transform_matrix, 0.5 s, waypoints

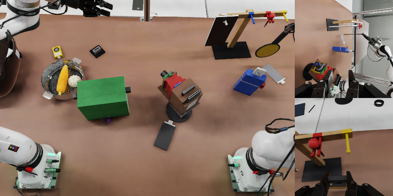R 612 -723 324, 62 11 -78, 6 -99 -10, 35. L 518 158 502, 0 -91 -42, 1 -42 91, 33. Camera -151 -7 1105, 42 0 -91, 2 -100 1
right matrix: 0.784 0.057 0.618 0.612 -0.016 -0.994 0.112 -0.723 0.620 -0.098 -0.778 0.324; gripper: 0.035
left matrix: 1.000 0.006 0.004 0.518 0.006 -0.418 -0.908 0.158 -0.003 0.908 -0.418 0.502; gripper: 0.033

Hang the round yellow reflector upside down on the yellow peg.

right matrix: 0.769 0.090 0.633 0.640 0.063 -0.996 0.065 -0.743 0.636 -0.010 -0.771 0.324; gripper: 0.000
left matrix: 1.000 0.007 0.008 0.517 0.011 -0.418 -0.909 0.158 -0.003 0.909 -0.418 0.502; gripper: 0.034
